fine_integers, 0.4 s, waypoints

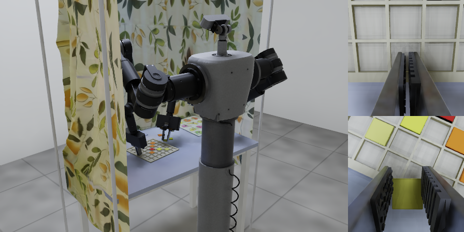R 439 -22 43, -22 41 -88, 86 50 2, 24. L 424 181 21, 3 -24 -97, -99 -10 0, 3. Camera -1028 1153 875, 72 -61 -34, -65 -76 0
43906,-2242,4301,-13451,-23520,-3589,2434,42367,18069,2052,22031,-19856,2748,319

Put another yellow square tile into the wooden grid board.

45624,7654,5107,-16282,-21107,-5804,1924,42316,18106,2062,22142,-19840,2664,134
